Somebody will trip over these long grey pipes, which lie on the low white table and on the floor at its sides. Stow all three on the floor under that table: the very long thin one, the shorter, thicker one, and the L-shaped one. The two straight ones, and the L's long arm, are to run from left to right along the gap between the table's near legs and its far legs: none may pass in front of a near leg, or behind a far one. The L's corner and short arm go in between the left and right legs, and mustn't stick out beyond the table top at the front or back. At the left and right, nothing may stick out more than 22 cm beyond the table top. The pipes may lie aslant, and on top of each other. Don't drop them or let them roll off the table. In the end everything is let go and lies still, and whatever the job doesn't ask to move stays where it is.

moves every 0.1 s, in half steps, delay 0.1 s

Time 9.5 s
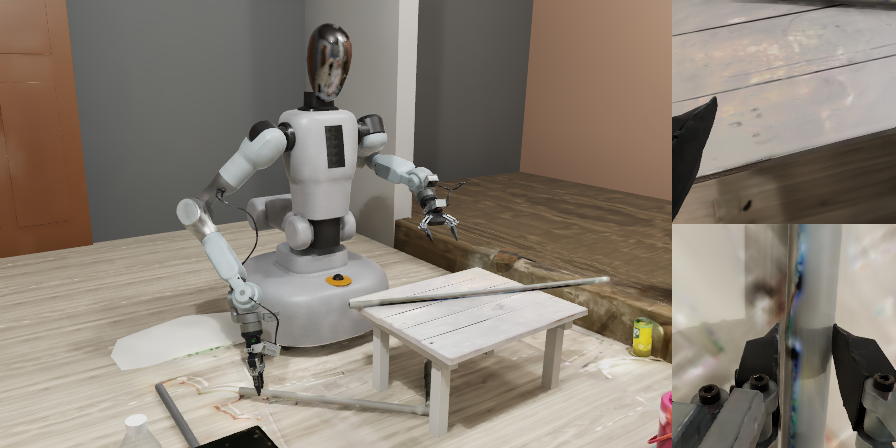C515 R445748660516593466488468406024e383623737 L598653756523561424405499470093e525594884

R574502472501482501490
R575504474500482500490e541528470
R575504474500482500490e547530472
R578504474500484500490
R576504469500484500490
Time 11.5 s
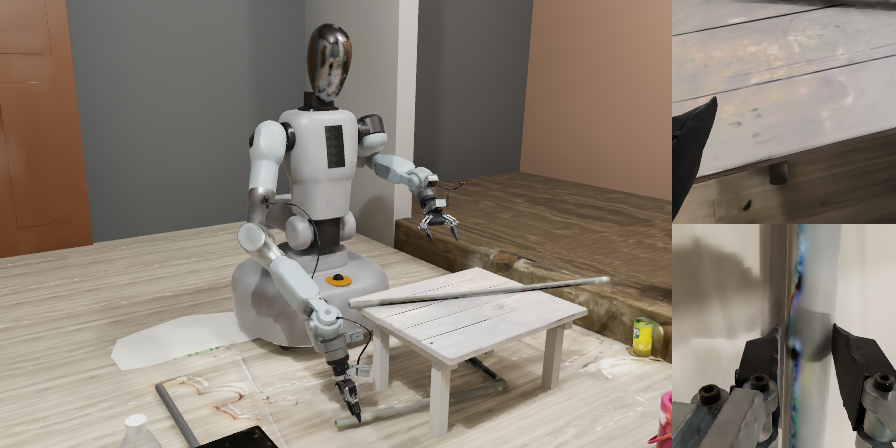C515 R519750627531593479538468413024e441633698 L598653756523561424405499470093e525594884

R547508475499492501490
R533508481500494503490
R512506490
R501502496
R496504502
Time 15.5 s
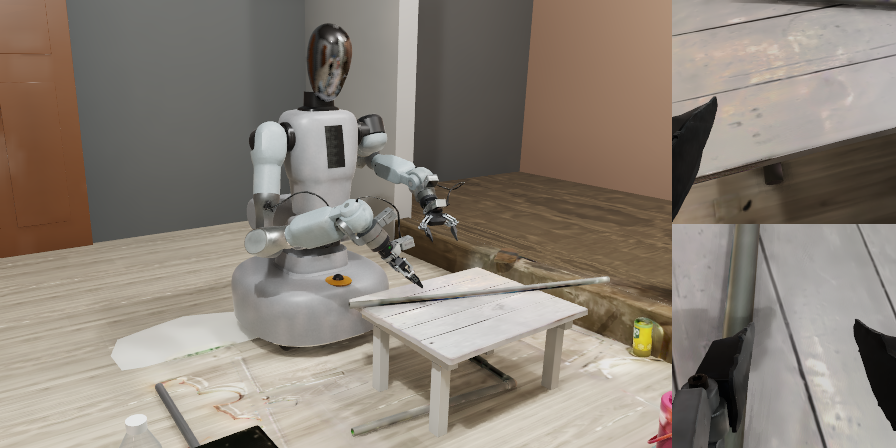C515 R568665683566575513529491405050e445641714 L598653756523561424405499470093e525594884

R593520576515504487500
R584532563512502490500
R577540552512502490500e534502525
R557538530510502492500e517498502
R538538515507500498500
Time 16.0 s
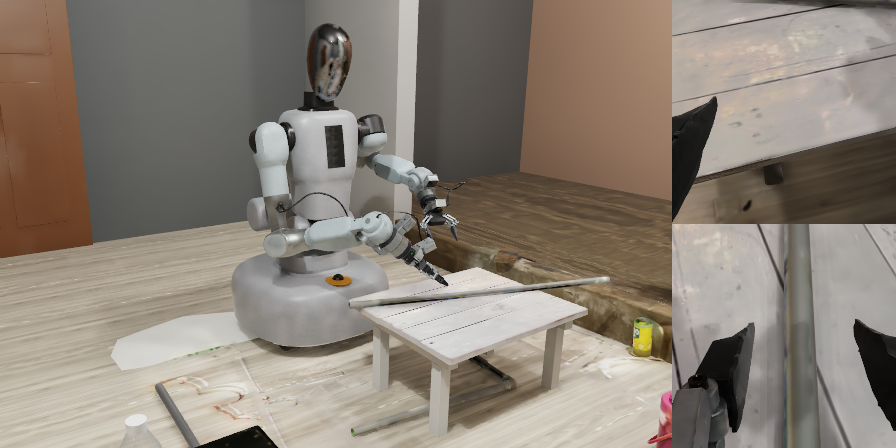C515 R589670699574565518525498403050e457644727 L598653756523561424405499470093e525594884

R521516503
R508504500
R503498497
R503498497
R503498497
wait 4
R514510499
R530522500499502499500
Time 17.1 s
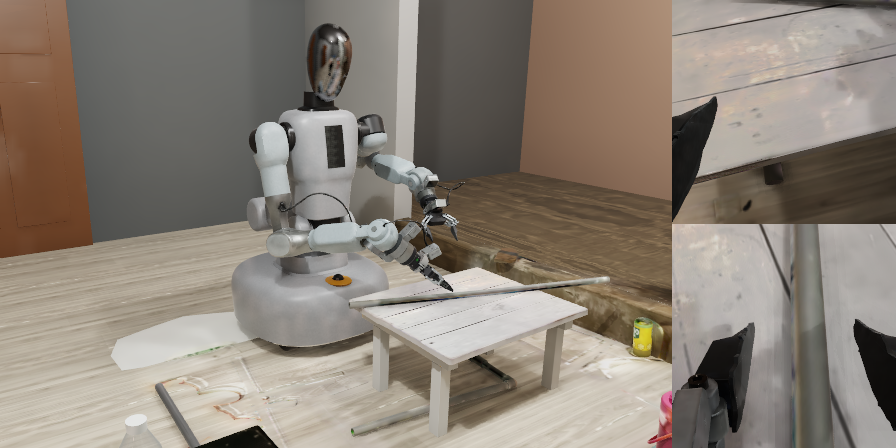C515 R593674700574564520525500403050e459644726 L598653756523561424405499470093e525594884

R533530506
R530534511e509490473
R524528509e507490471
R514526505
R504516501500498503460
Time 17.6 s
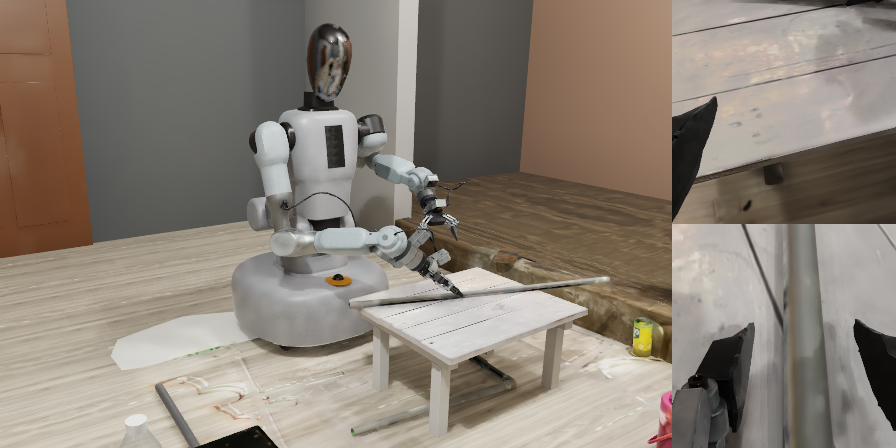C515 R601679701575563519524500403050e461642721 L598653756523561424405499470093e525594884

R501506501500500500460
R501500501500500500460
R500502503500500500479e497498494
R499502504500500500480
R497502500499498501480
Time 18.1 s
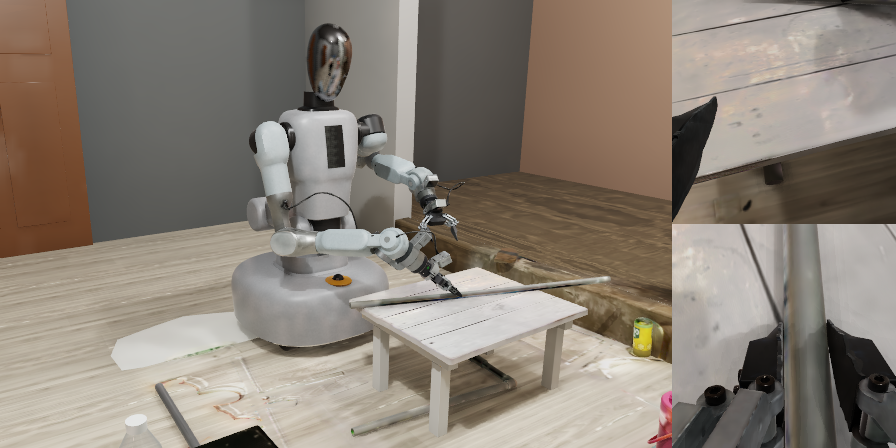C515 R602681701575563519524500403021e462642720 L598653756523561424405499470093e525594884

R497502500500500500480
R499488499
R499474501
R500452500
R503434500e494484454
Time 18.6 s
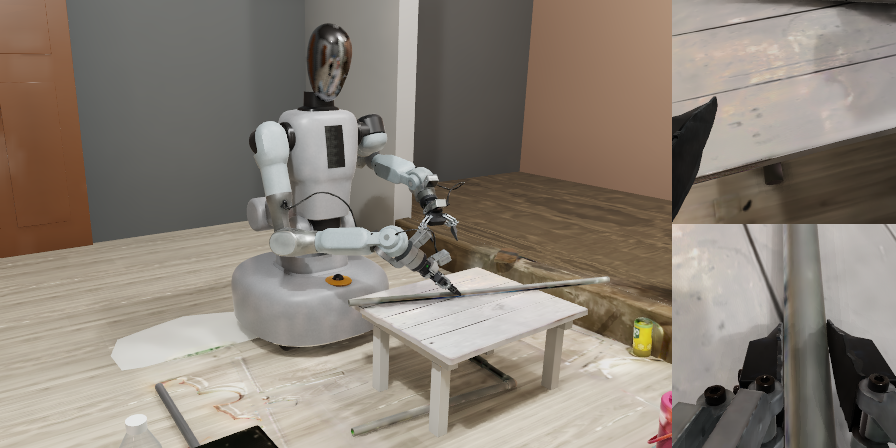C515 R601678701574564519524501403021e462642720 L598653756523561424405499470093e525594884

R504436498e503490473
R503450497
R506468505
R507482507
R501494501
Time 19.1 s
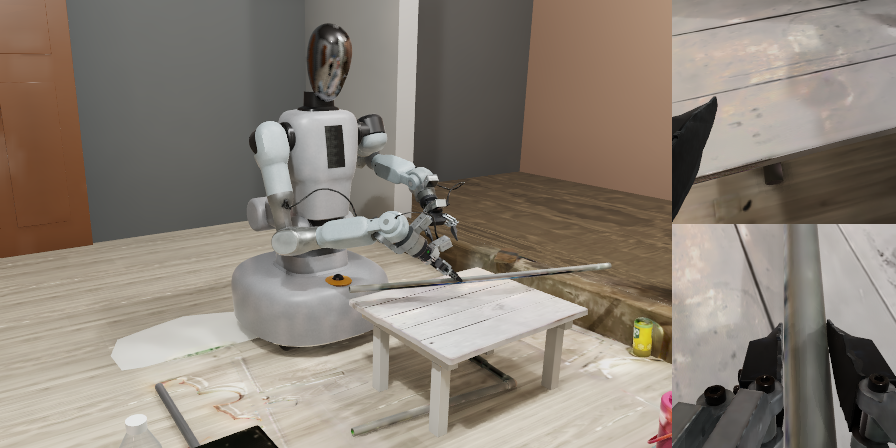C515 R601668701575564519525499403021e463641720 L598653756523561424405499470093e525594884

R501496501
R501496501
R501496501
R501496501
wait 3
R483498495500502500490
R463496490500504500490
R441498484501508499490
R430496482501510499490
R408496473500514500490
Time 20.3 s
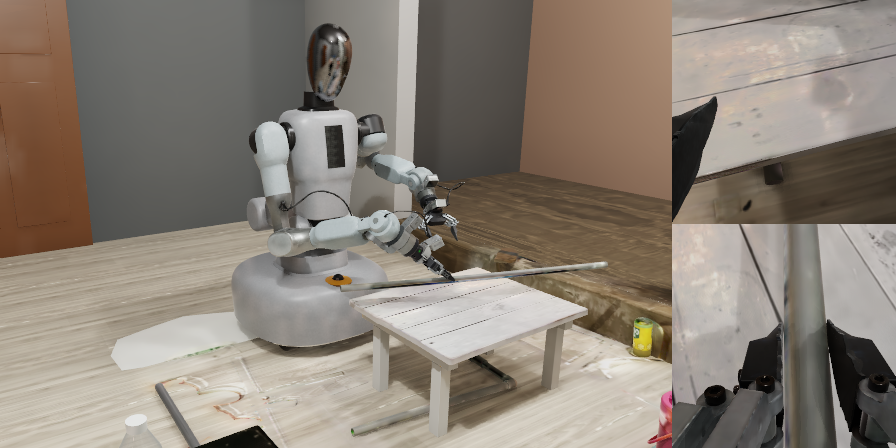C515 R593667699576563517521500402021e458644726 L598653756523561424405499470093e525594884

R394492471500514500490
R385492469501516499490
R382494466500516500490
R379496466500516500490
R379494466499516499490
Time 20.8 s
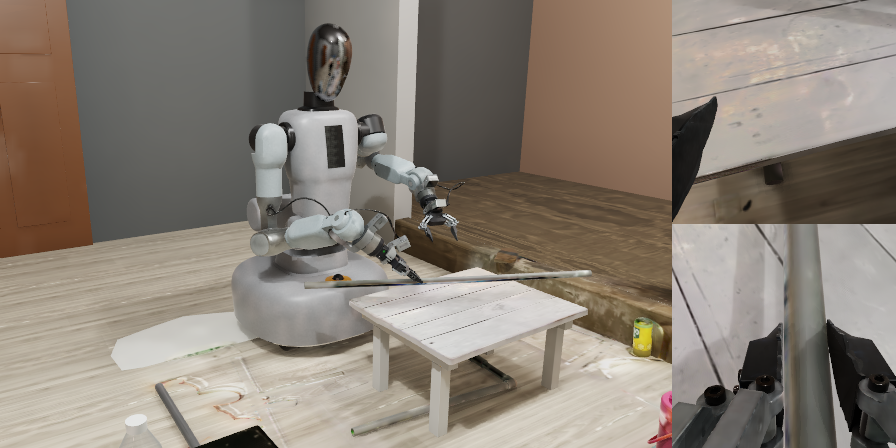C515 R566665692577563508509501400021e442647740 L598653756523561424405499470093e525594884

R378496468500516500490
R378496470500514500490e401484529
R378498468499514501490e401480529
R375502465497516503490
R378500468500516500490
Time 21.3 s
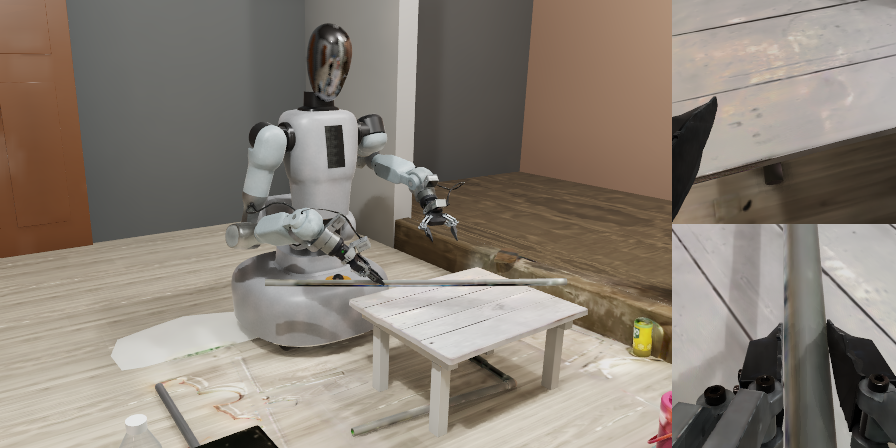C515 R536664684578562498496502400021e420644749 L598653756523561424405499470093e525594884

R378502468500514500490
R377504466499514501490e427466542
R377506466499516501490e427462539
R374508466499514501490
R375510468500514503490
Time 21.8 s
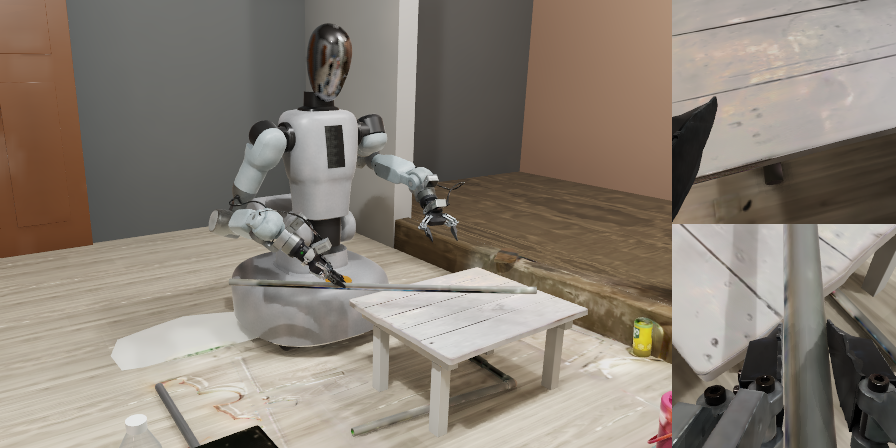C515 R506664676578561488483502401021e404637761 L598653756523561424405499470093e525594884

R374512466500514503490
R375514468501514501490e449460529
R374518466501514501490e446456524
R371522466500514503490
R374526469501512501490
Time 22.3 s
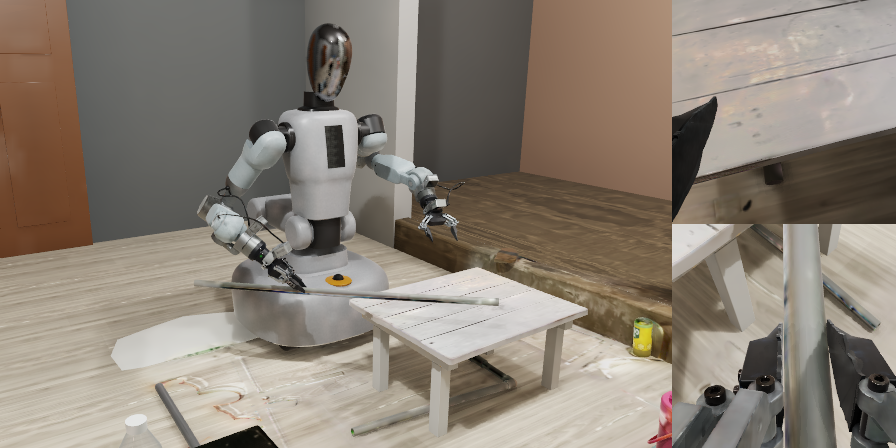C515 R476665668577560479473502404021e393628769 L598653756523561424405499470093e525594884

R375528471501510501490e461464508
R374534469501510501490e455460499
R373538471501510501490
R377546472503508503490
R380552472503508503490e461468478
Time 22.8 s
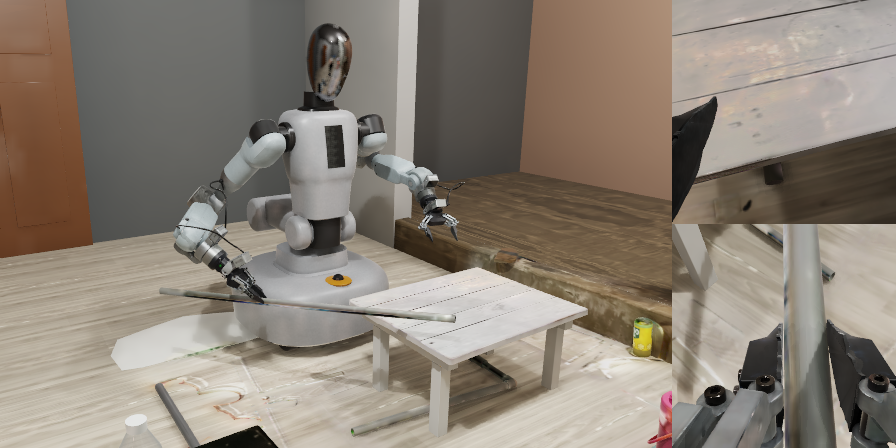C515 R447671661576560473466501406021e385621770 L598653756523561424405499470093e525594884

R386560474e455464467
R386574480503502503490
R400590482501496501490
R413598480501494501490
R436610485501490501490e482492410
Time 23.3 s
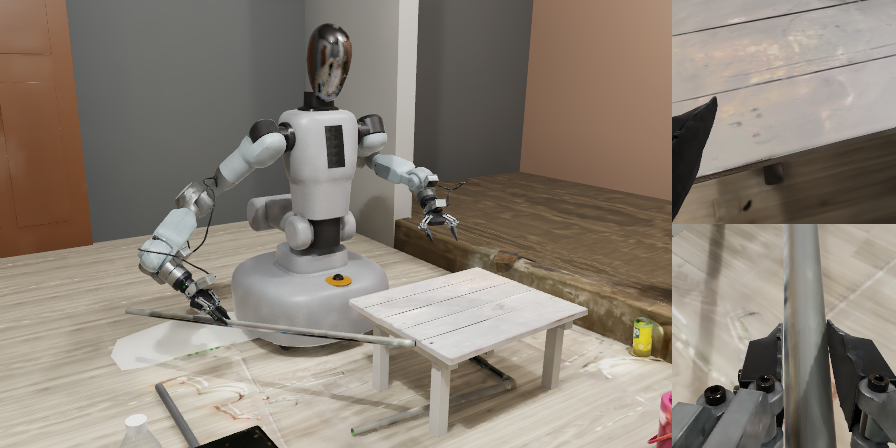C515 R421687655576560473467500406021e379618759 L598653756523561424405499470093e525594884

R451620488501486501490e487494396
R485626492502480504490
R517624494500480503490
R558602490499480501490
R579584488499480501490e550528421
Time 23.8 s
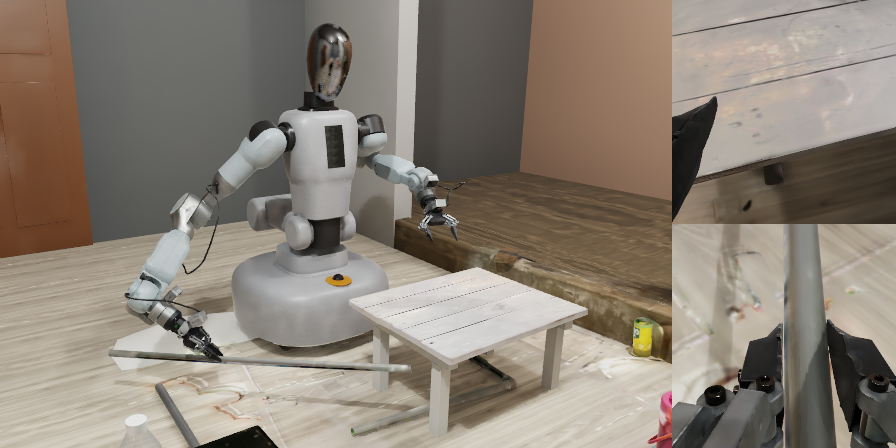C515 R419716652578560485484497401021e382622736 L598653756523561424405499470093e525594884

R603560485496482499490e544524440
R606550491496482502490
R614536493496484502490
R623526493494486500490
R624516494493486499490
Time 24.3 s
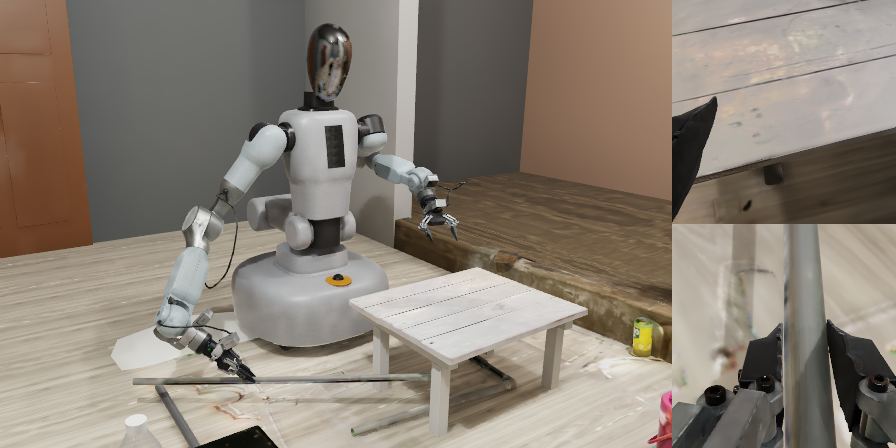C515 R445729650579561496499494400021e395629724 L598653756523561424405499470093e525594884

R623512496493486499490
R623508498493486499490
R626506501494488497490
R625504505494488497490
R625504511493486499490
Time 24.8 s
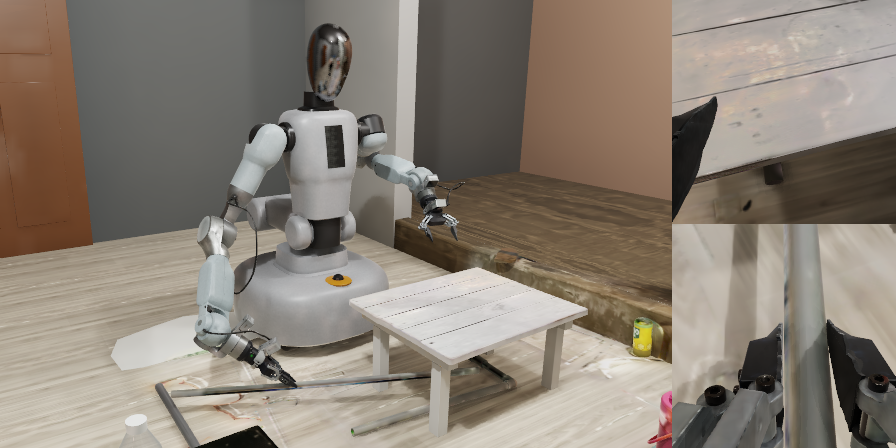C515 R476733649580560501510488401021e406635721 L598653756523561424405499470093e525594884

R624502515493486499490
R625498517493488496490
R623498520494488497490e545512487
R621500524493486499490e546508482
R620504525493486499490
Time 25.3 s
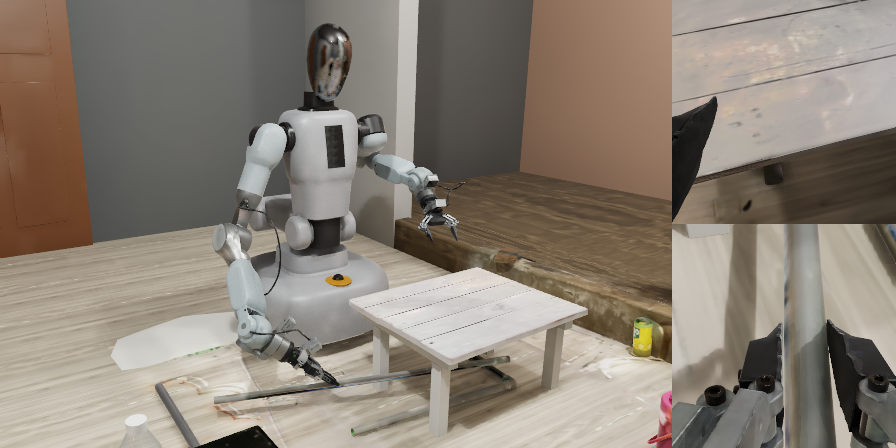C515 R506733654580560507521483404021e419639719 L598653756523561424405499470093e525594884

R620506528494486497490
R602526528496488499490
R586542524496490499490
R553552519497494500490
R532554513
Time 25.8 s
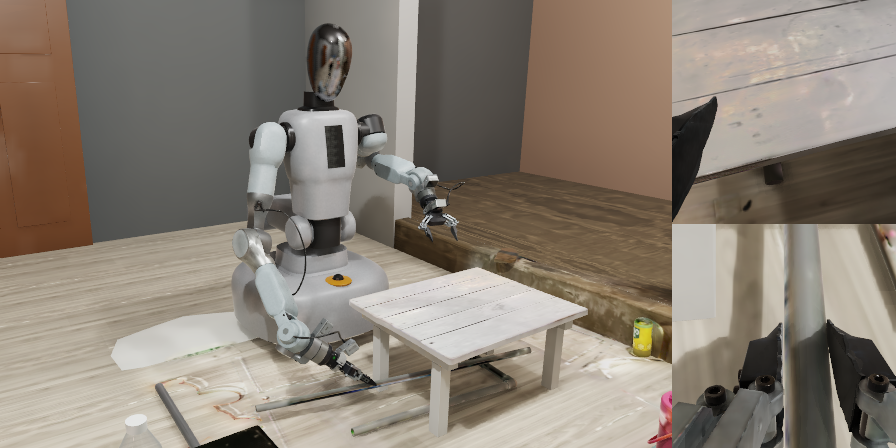C515 R533738660580558512531476408021e435641714 L598653756523561424405499470093e525594884

R507548504
R497540503e532484467
R493524502e515488478
R490514502
R493506499
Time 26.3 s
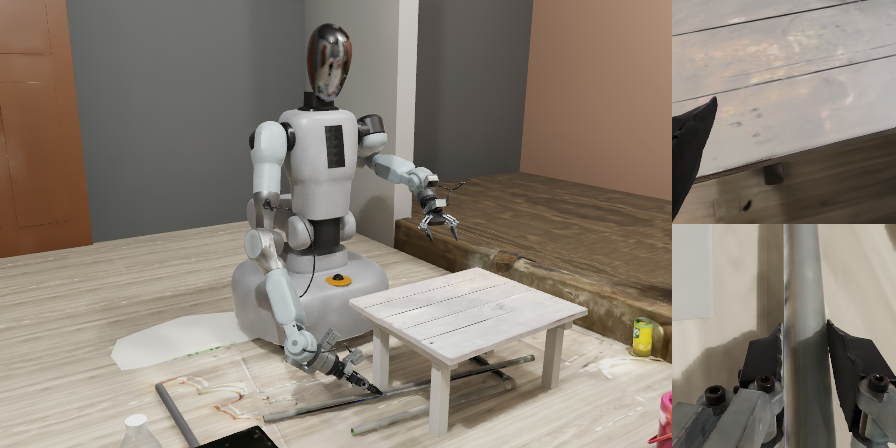C515 R536746661580558512531477408021e444639708 L598653756523561424405499470093e525594884

R496502499
R496502499
R496502499
R496504499
R496504499
R497502500
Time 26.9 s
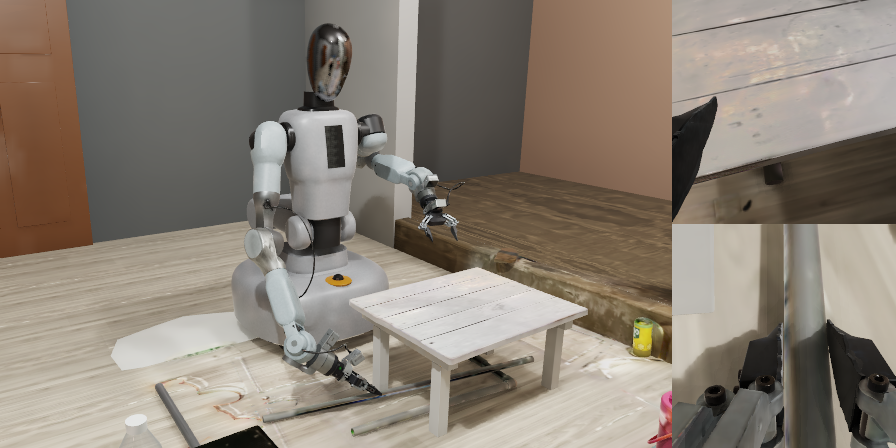C515 R536747661580559512531477408021e444639708 L598653756523561424405499470093e525594884

hold
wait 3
R500500500500500500523
R500500500500500500523
R500500500500500500520
R500500500500500500507
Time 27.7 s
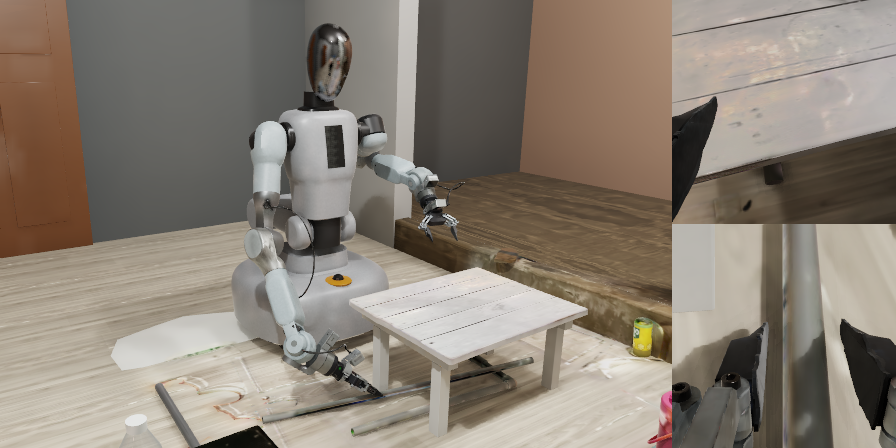C515 R536747661580559512531477408039e444639708 L598653756523561424405499470093e525594884

hold
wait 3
R477502493499500507500
R453504484498500511500
R424504474497502516500
R408506468495504520500
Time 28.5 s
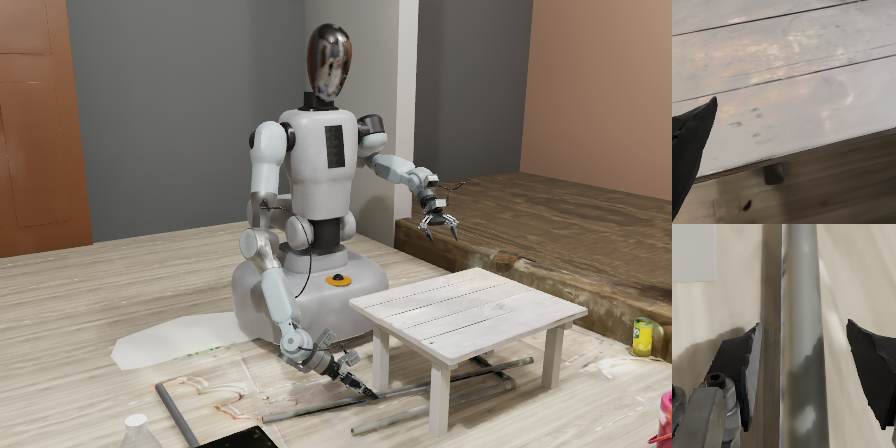C515 R529747658576563511532477408043e439639708 L598653756523561424405499470093e525594884

R401504464494504522500
R399504462494504522500
R398504464494502522500
R396506465494502522500
R404506466495504520500
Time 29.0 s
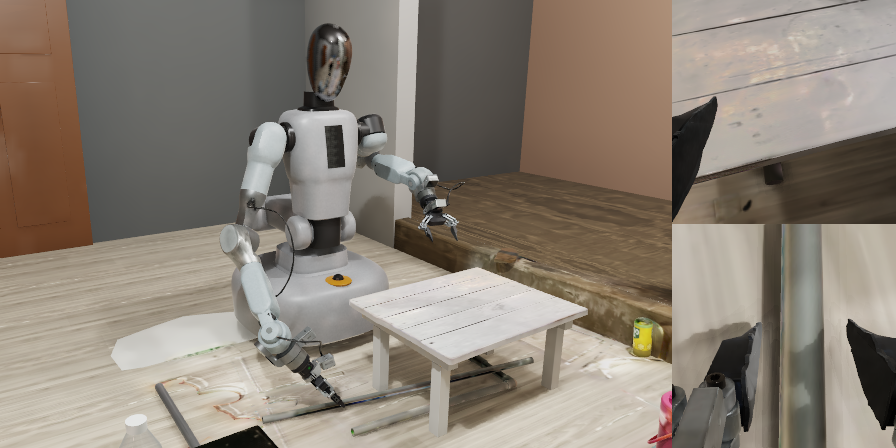C515 R503749649563578505533479408043e424637709 L598653756523561424405499470093e525594884

R408506470495504520500
R431504478497502516500e466484490
R450502484498502511500e477486490
R476502494500500506460
R494500500500500500460
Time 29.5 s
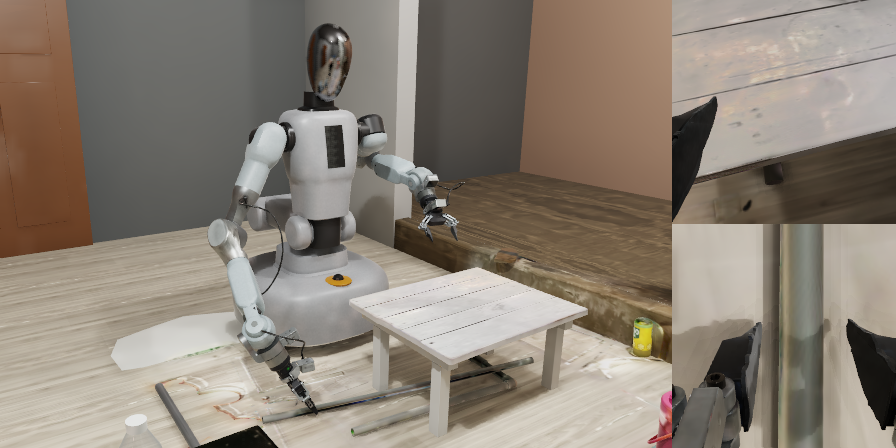C515 R486750642552585501533481408038e415633708 L598653756523561424405499470093e525594884

R499502501500500500468
R499502501500500500480
R499502501500500500480
R499502501500500500480
R517500499500498500490
R537496498
R568494497500494500490
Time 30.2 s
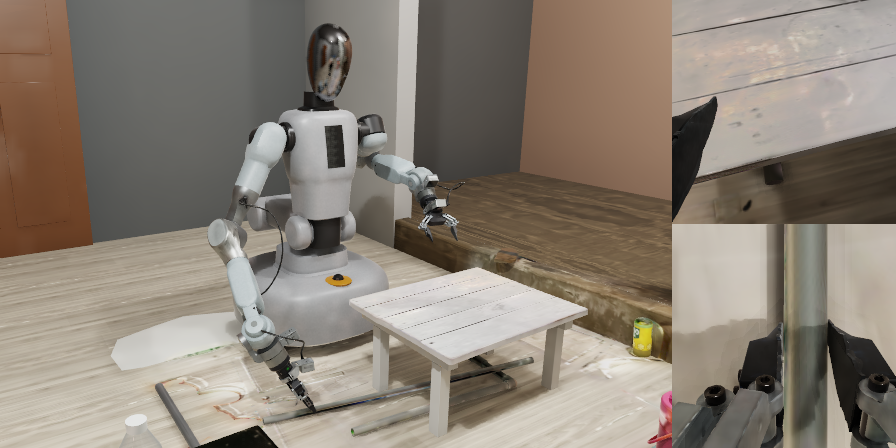C515 R486750642552585501533481408021e416633707 L598653756523561424405499470093e525594884

R586492497500492500490
R600492494501492499490
R602496495501492499490
R603498499501490499490
R601498502500492500490
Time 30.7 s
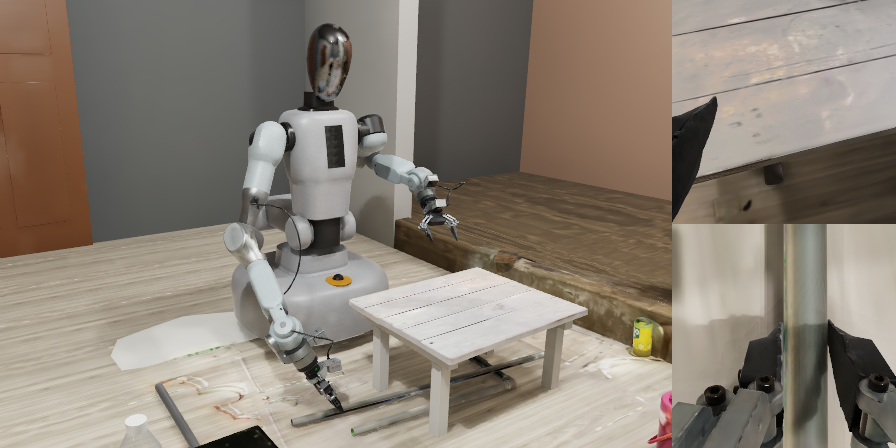C515 R508749641552585505540481410021e431634702 L598653756523561424405499470093e525594884

R599498504500492500490
R602498506501492499490
R590500511501492499490
R577504513
R552506515
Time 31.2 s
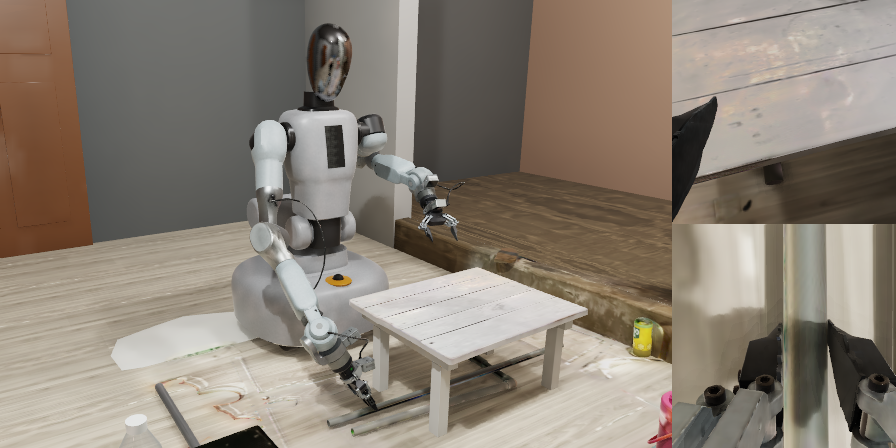C515 R532749642552585508545481413021e451632697 L598653756523561424405499470093e525594884

R536506517
R517504510
R506502503
R501500501
hold
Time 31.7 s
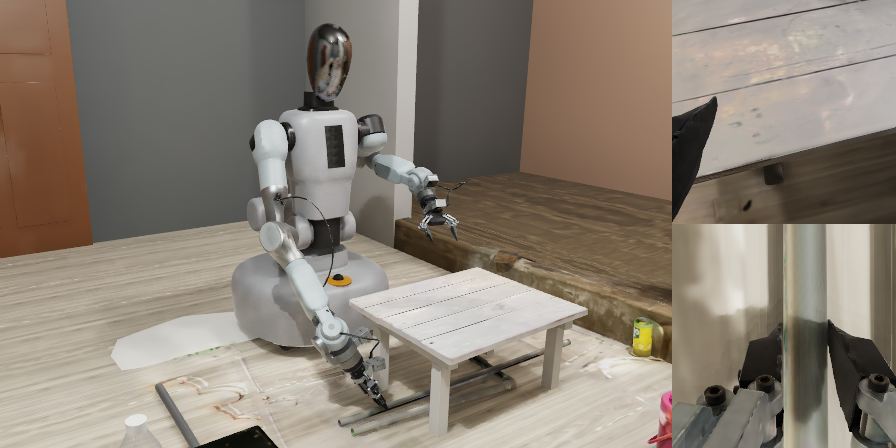C515 R539749645552585509546481413021e457631697 L598653756523561424405499470093e525594884

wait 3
R499498499500498500525
R497496500500498500525
R476482491500502500529
R457468482500504500516
R430448476500508500507
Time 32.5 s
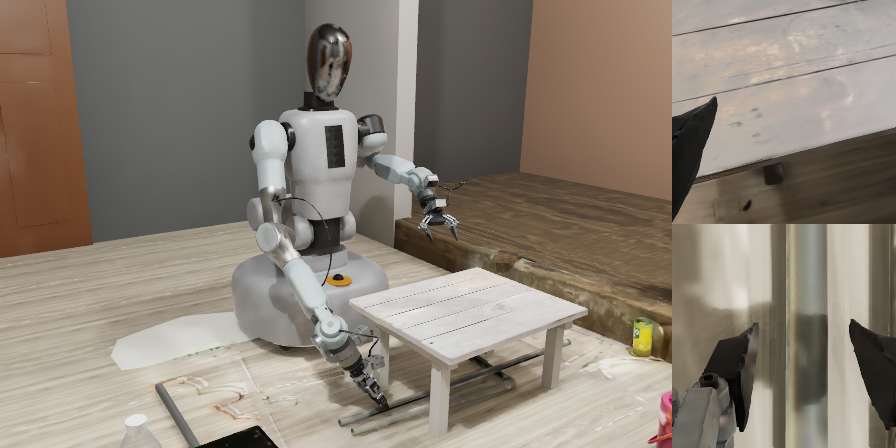C515 R536747644552585509546481413048e452632698 L598653756523561424405499470093e525594884

R420432478501510499500
R409422485500512497500
R406418490500512497500
R402420500500514497500e371484532
R400424501500516497500e376476533
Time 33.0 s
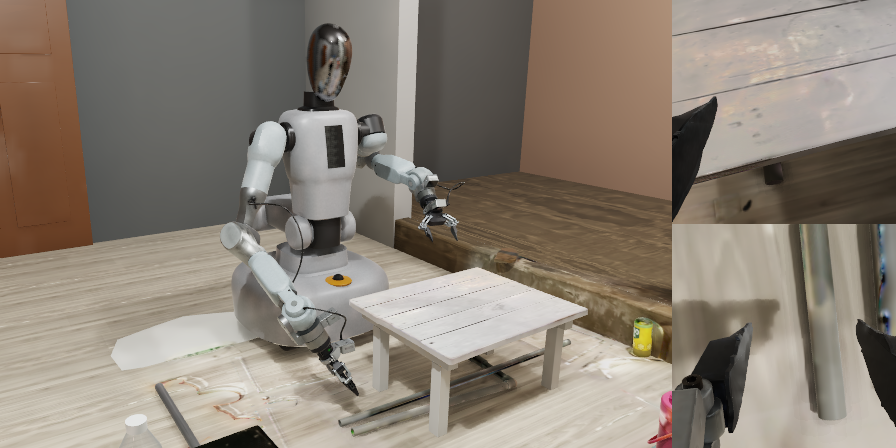C515 R513731641552585505536484408052e423633704 L598653756523561424405499470093e525594884

R391434507500516500500
R389440510501518499500
R386452512501520499500
R379462511501522499500
R377472513503524500500
